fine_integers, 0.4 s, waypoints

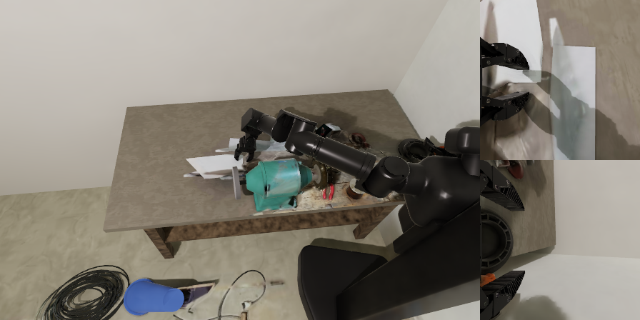R 484 -217 165, 95 17 -26, 17 -98 0, 105. L 339 719 17, 7 17 -98, 10 -98 -16, 43. Camera -526 619 1206, 58 8 -81, 13 -99 0
48379,-21683,16539,-24033,-2141,-18442,10520,33857,71900,1658,-29675,-1381,-1202,4310

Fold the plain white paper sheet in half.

48379,-21683,16539,-24033,-2141,-18442,10520,33852,71904,1656,-29670,-1308,-1133,3763
